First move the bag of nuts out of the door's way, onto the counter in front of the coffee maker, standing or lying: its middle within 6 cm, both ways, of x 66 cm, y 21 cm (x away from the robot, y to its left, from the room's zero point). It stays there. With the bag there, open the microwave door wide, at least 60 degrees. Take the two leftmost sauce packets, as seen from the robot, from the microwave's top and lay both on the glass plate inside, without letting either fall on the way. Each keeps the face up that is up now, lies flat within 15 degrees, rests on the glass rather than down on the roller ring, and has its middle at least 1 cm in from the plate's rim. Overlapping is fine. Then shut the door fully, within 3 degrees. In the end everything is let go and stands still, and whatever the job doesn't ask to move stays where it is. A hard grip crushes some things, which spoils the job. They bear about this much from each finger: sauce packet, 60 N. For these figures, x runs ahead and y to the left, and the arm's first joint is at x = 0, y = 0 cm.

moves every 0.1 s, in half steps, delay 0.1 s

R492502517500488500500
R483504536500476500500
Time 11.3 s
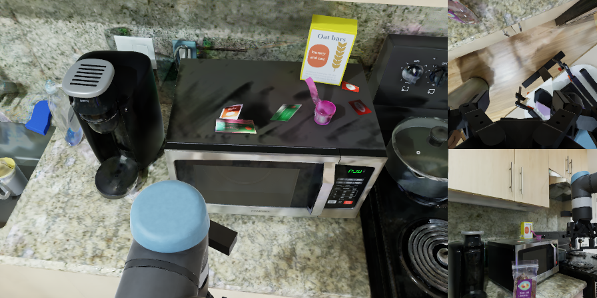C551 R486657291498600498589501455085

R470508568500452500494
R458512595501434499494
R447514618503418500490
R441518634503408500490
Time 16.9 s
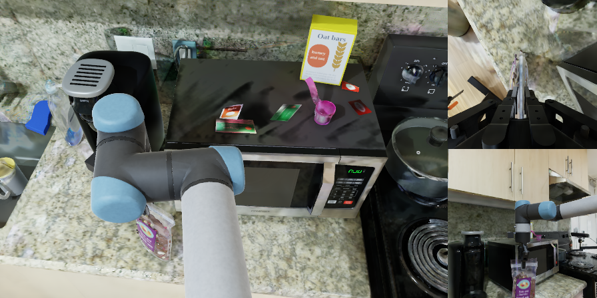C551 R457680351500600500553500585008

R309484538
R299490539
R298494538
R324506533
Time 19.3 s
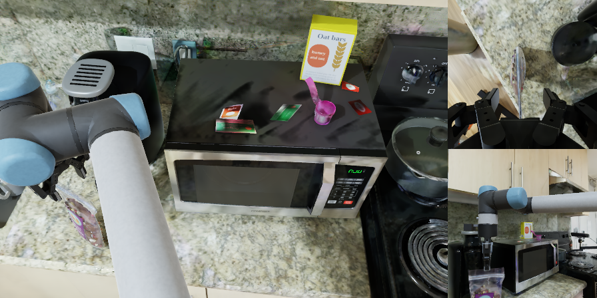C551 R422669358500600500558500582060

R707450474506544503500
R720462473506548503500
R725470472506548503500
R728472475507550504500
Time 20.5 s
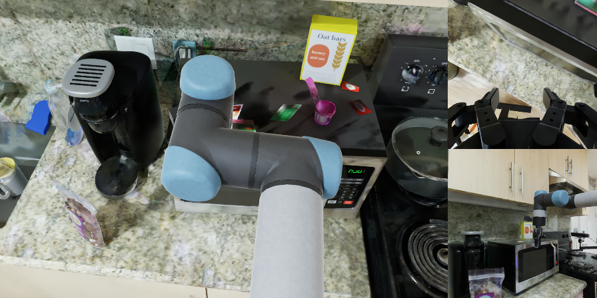C551 R502660354499600508594498535060

R731486508507550504500
R728486511507550504500
R728486513507548504500
R710486513506544503500
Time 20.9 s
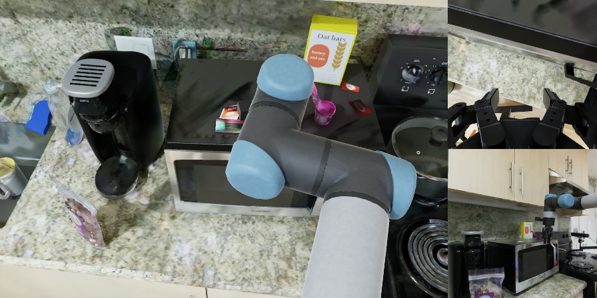C551 R525659355499599510598499518060

R694486512506540503500
R656488509504534501500
R625490507504526501500
R584492504503518500500
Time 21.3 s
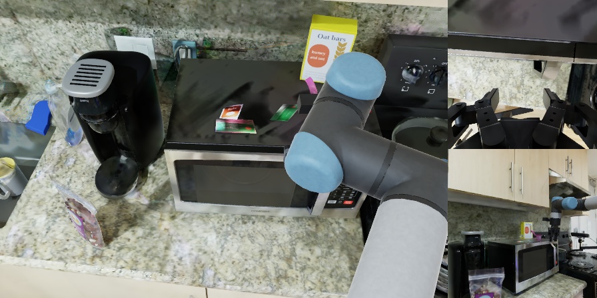C551 R550658356500599513600500499060

R554494501503512500500
R530494500503506500500
R517494499
R511494500
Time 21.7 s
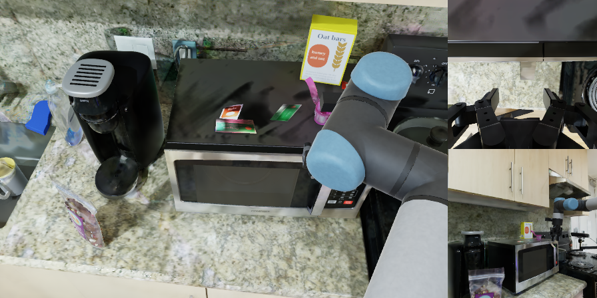C551 R556658357500599513600500495060

R507494498
R506494500
R503496500
R501496499
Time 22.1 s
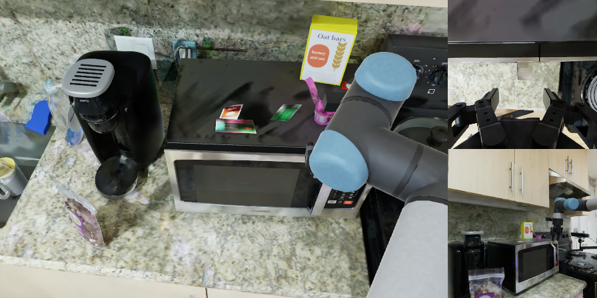C551 R557658357500599514600500494060

hold
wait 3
R502518513500500500495
R505538527499500499495
R505566535499498499489
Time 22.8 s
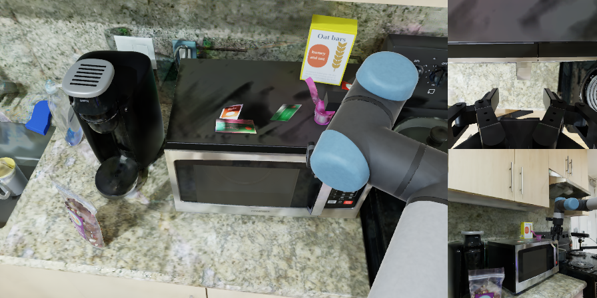C551 R557658357501599514600500495060

R506590538497498500489
R504592531499498501490
R502588524499500501491
R500566514499500501487
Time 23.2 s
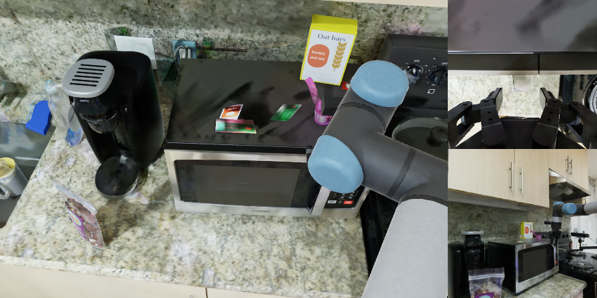C551 R558667361501599514600500495049

R497546509499500501489
R497530506499500501460
R497520503499500501460
R496514502499500501460
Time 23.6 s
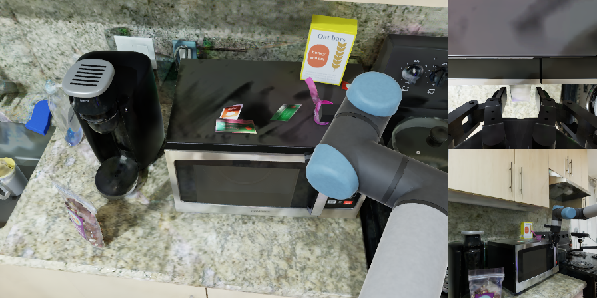C551 R559671362501599514600500495038

R496510502499500501462
R497506500500500500474
R497500494499500499476
R497500494499500499476
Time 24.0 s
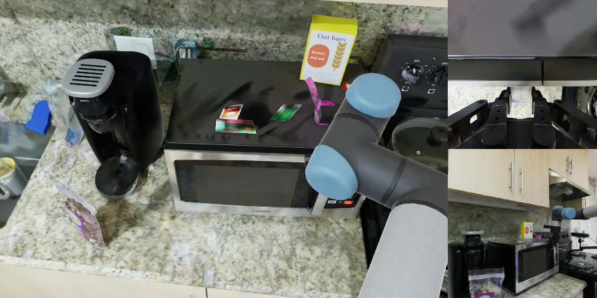C551 R558671362501599514600500495024

R497500494497500500476
R497500494
R497500494
R497500494
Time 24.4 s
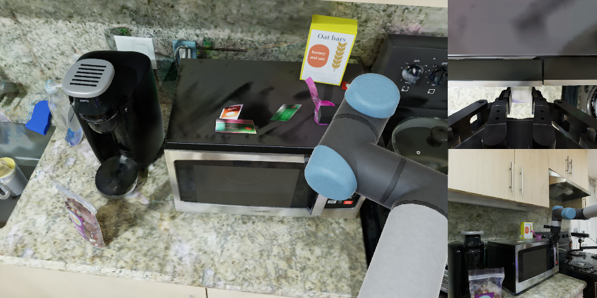C551 R558671362501599514600500495024

R497500497
R497500497
R497500497
R497500497
R497500497
R497500497
R497500497
R497500497
R497500497
R493498475500506500490
R488498454500514500490
R479498420500526500490
R471498393499534501490
R459498377499540501490
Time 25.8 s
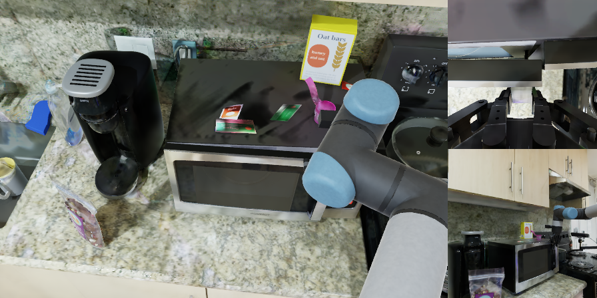C551 R557671356502599514599500488024

R452498367499544501490
R443498365500546500490
R436498364500546500490
R427498367500546500490
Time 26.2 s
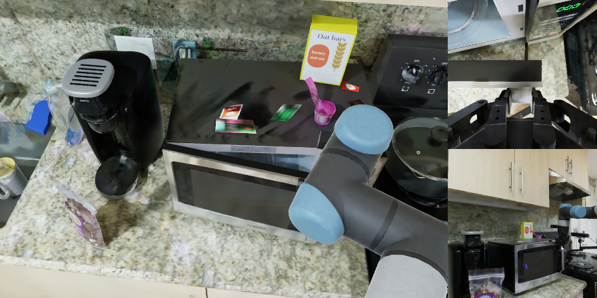C551 R551671340505599513595500470024

R422498370501546501490
R416498376501546501490
R412498380501546501490
R408498387500544500490
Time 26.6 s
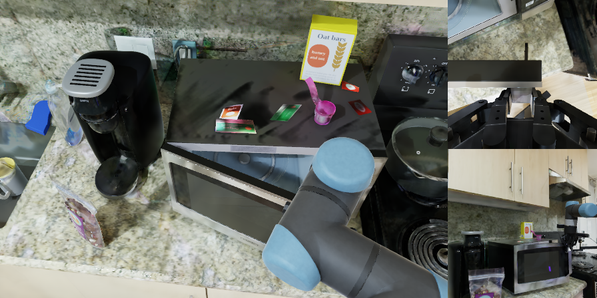C551 R542671325507599512588500452024

R404496394500544500490
R403496401500542500490
R401496407500542500490
R399496414500540500490
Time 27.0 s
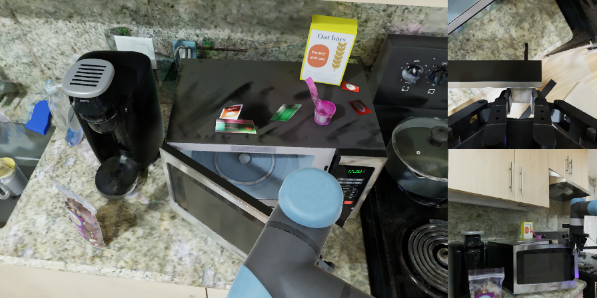C551 R531671313509599510577500436024

R398496419500540500490
R395496424500540500490
R394496429500540500490
R392496434501538501490
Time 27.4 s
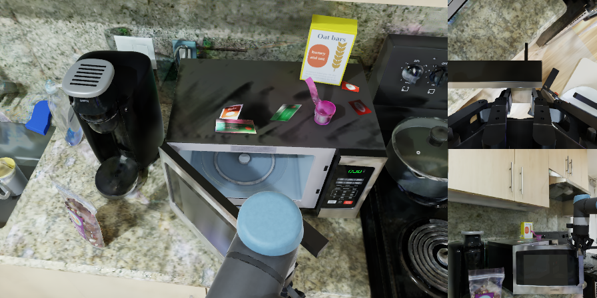C551 R519671303511599508565499424024

R390496439501538501490
R386496443503538500490
R385496447501538499490
R382496453501538499490
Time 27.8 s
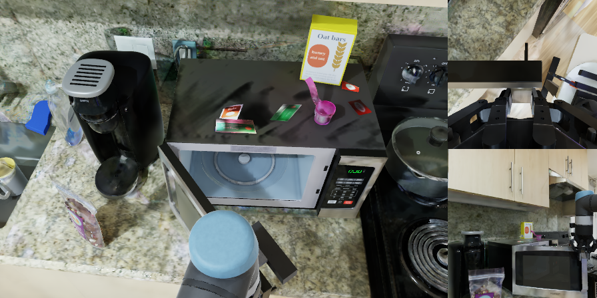C551 R506672296512599507551500414024

R381496457500538500490
R380496465500540500490
R379496469501540501490
R379494474501540501490
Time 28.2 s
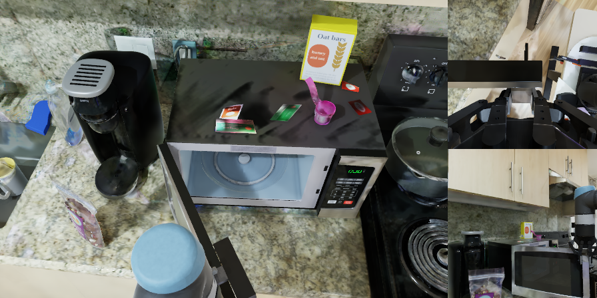C551 R494672292513599505538499408024

R378494479500538500490
R378494484500538500490
R376494489500538500490
R389494493501534499490
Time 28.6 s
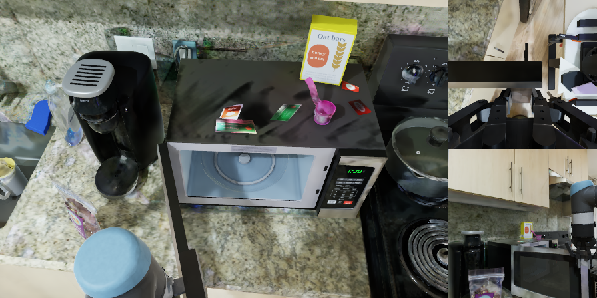C551 R477672289513599502521499402024

R402494496501530499490
R431494498501522499490
R456494497500514500490
R477494498500508500490
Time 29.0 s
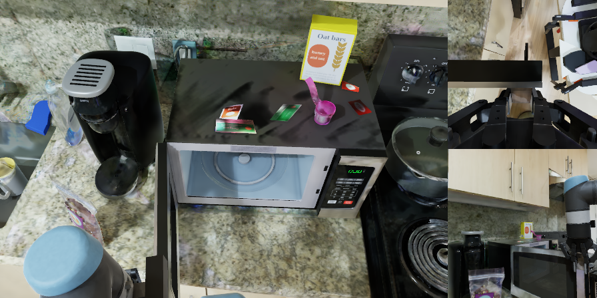C551 R466672289514599501509500400024

R489494498
R494494497
R497494497
R500494497
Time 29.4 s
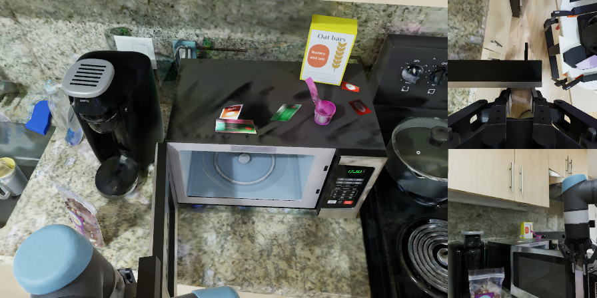C551 R465672289514599501507500400024

R500494497
R500494497
R500494497500500500539
R500492497500500500539
R500492497500500500539
